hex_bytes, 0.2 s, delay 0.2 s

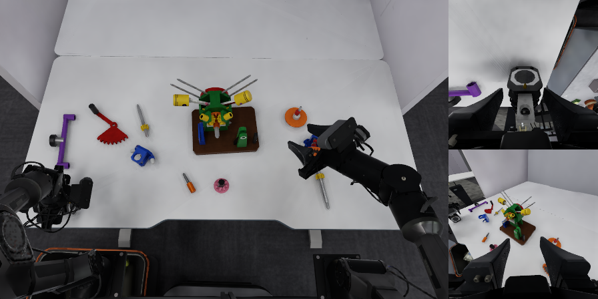R 190 614 288, -58 48 65, 75 1 66, 59. L -443 805 178, -34 94 1, 0 1 -100, 77. Camera 849, 1 92 39, 100 -2 0

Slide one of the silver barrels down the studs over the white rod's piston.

800800800800800800671800800800800800800A38
